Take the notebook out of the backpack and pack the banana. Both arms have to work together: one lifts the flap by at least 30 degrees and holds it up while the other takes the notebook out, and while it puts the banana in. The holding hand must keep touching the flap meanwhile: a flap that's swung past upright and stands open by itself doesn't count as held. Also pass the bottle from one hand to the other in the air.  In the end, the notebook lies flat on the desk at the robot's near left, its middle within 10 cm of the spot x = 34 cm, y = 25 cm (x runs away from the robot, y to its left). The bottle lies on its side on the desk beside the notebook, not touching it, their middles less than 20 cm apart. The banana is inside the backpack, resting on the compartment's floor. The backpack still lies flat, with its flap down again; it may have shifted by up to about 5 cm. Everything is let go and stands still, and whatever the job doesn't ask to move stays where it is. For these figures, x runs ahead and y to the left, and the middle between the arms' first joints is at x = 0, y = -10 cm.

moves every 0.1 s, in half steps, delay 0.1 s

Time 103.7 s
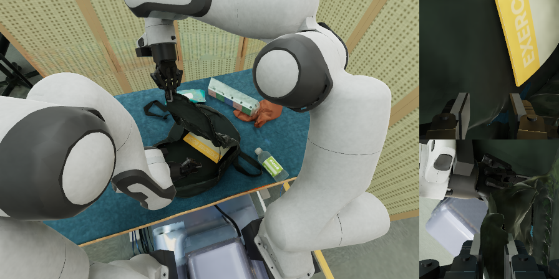C559 R467623364511578438552549570013e541557322 L486691329568562539554421530028e448541270

hold
L513498504500496500500
L526498509500494500500
L550498517500490500500
L561500523500486500500
L568502524500486500500
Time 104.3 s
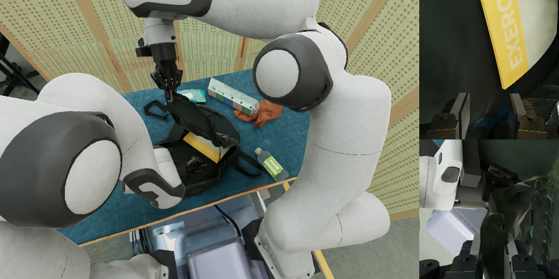C559 R467623364511578438552549570013e541557322 L494690332566561544551421534028e452542270

L566504524500486502500
L562502527500484502500
L564502526500484500500
L551502521500490500500
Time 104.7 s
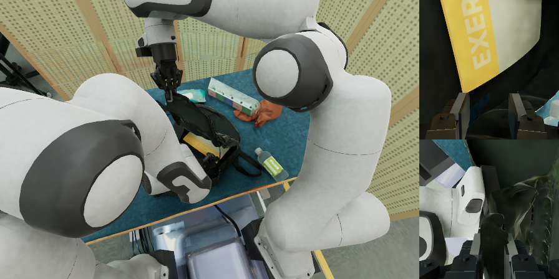C559 R467623364511578438552549570013e541557322 L509690336561561550547421539028e457544271

L532504516500492502500
L510512510
L507522505
L502526502
